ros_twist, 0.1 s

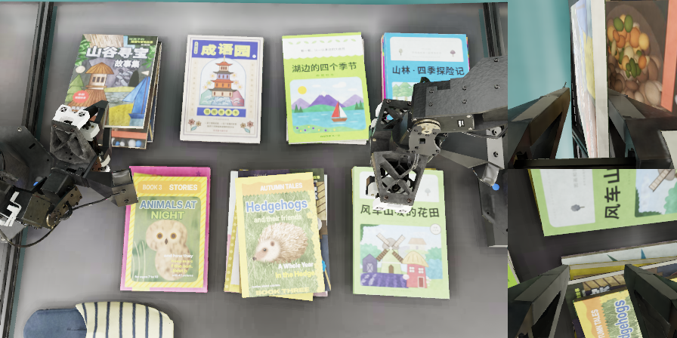R -1 -173 128, -13 2 -99, -99 11 13, 40. L 118 272 70, 90 -27 -35, -35 5 -94, 21. Camera -169 0 809, 25 2 -97, 2 -100 -2

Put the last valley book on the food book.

right_twist: {linear: {x: 0.005, y: 0.052, z: 0.007}, angular: {x: 0.04, y: 0.00, z: 0.08}}
right_gripper: {position: 0.040}
left_twist: {linear: {x: 0.004, y: -0.008, z: -0.026}, angular: {x: 0.18, y: 0.29, z: -0.05}}
left_gripper: {position: 0.042}
